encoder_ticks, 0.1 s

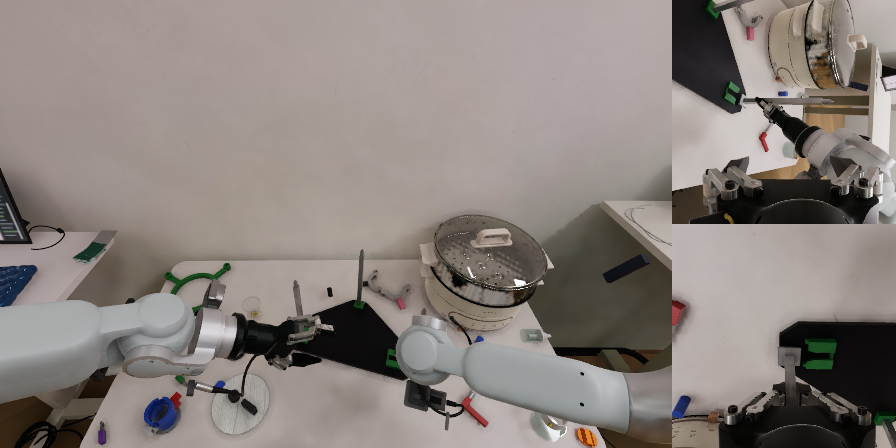R joints -1 45 -63 104 -59 0 -72, 501 -188 73, 48 -14 -87, 27 96 -1, 12. L joints 144 29 -87 -118 -161 18 -4, 397 10 284, 18 -83 -53, 11 -52 85, 90. Camera 100 -9 833, 76 2 -65, 2 -100 -1
2037,2563,1328,3231,1382,2051,1231,12,3692,2375,1055,704,215,2250,1998,90

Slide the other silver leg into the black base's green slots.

2034,2567,1328,3223,1379,2050,1235,0,3692,2374,1055,704,217,2251,1997,90
